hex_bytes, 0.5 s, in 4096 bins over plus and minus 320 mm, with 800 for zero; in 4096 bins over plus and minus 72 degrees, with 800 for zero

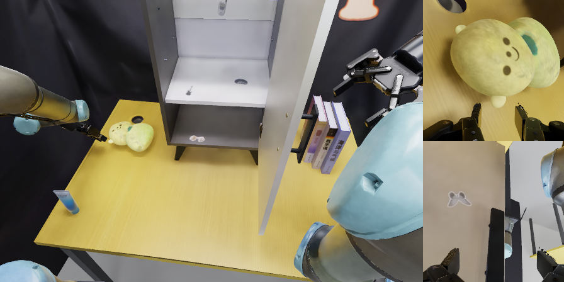R 260 324 390, -76 61 -23, 33 6 -94, 88. L -474 815 787, 63 78 5, 67 -51 -54, 42. Camera 896, 0 73 69, 100 1 0

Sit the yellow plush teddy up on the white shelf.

80080080080080080000080F801846800800800851
